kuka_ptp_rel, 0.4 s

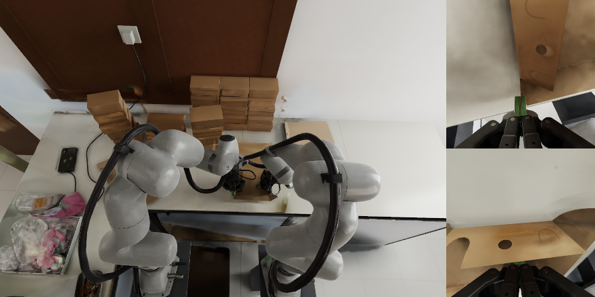R joints -21 11 23 -153 49 150 49, 366 -195 18, -8 45 -89, -100 -1 9, 0. L joints -2 22 -36 -134 -10 138 -21, 315 -59 45, -38 -13 -92, -7 -98 17, 3. Camera -125 8 1235, 51 -1 -86, 2 -100 2

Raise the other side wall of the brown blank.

L: PTP_REL {A1 0.24, A2 0.68, A3 -0.15, A4 0.63, A5 0.41, A6 -0.66, A7 -0.06}
L: GRIP(35.8)
